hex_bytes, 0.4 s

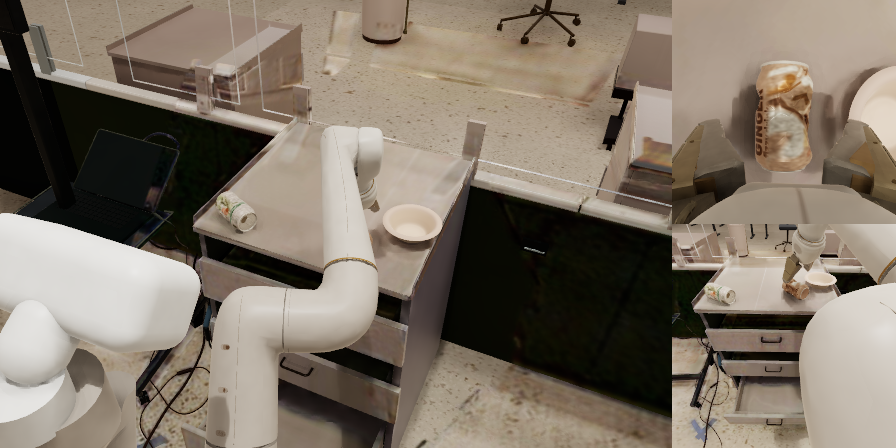R 54 818 1067, 3 91 41, 95 -16 29, 94. Camera 1678, 1 62 78, 100 -2 0

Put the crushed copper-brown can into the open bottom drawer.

7F3805A4B8057FD7F66E4
